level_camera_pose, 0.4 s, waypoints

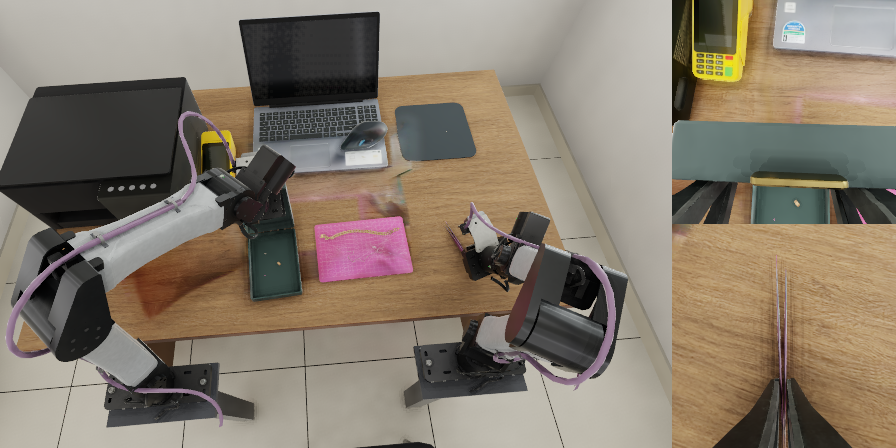R 293 840 372, -23 83 51, 92 1 39, 5. L -177 703 433, -13 83 55, 98 4 18, 60. Camera 858, -1 88 47, 100 2 0
R573710343477583551592501539005 L456676358487583555598504518060

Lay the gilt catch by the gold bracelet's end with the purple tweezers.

R573710343477583551592501539004 L455677374491583555599501515060
